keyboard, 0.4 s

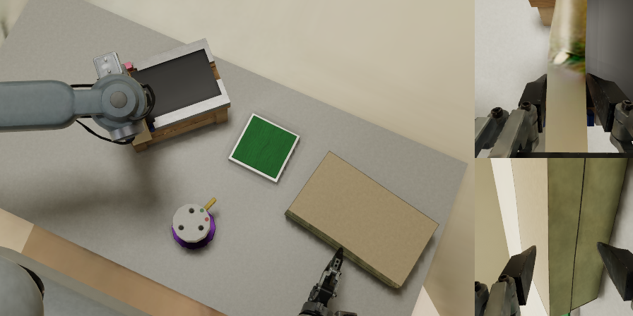R 205 1283 104, 39 42 82, -18 91 -38, 59. L -222 1214 410, -10 95 28, 94 -1 34, 37. Camera 1380, 0 97 24, 100 0 0

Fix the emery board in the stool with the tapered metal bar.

L> a1 f10 w1 x37
